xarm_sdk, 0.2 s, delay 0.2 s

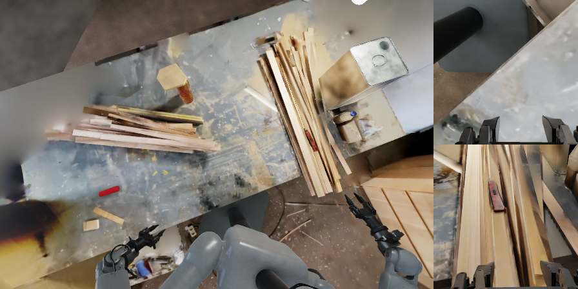R 405 -437 205, 69 40 -59, 48 -88 -4, 51. L -77 469 160, 37 -32 -87, 11 95 -30, 48. Camera 278 267 1185, 17 6 -98, 31 -95 0
right.set_servo_cartesian([404.9, -437.5, 204.9, -176.5, -53.4, 26.0])
right.set_gripper_position(488)
left.set_servo_cartesian([-77.3, 469.1, 159.9, -161.1, 22.8, -179.2])
left.set_gripper_position(460)

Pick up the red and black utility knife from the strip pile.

right.set_servo_cartesian([513.7, -375.5, 157.7, -176.1, -49.6, 32.9])
right.set_gripper_position(475)
left.set_servo_cartesian([-77.3, 469.0, 159.8, -161.0, 22.8, -179.2])
left.set_gripper_position(478)
